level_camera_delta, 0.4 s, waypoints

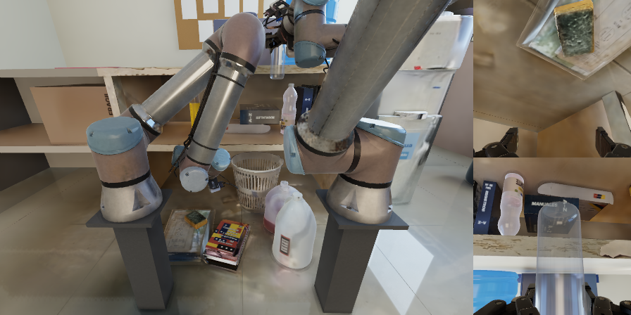R 160 -85 865, -9 31 95, -100 0 -9, 54. L -187 471 842, -42 65 64, -84 1 -55, 87. Camera 333, 0 38 92, 100 1 0

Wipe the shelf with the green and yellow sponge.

R510463498500501500460 L505532481496492497501
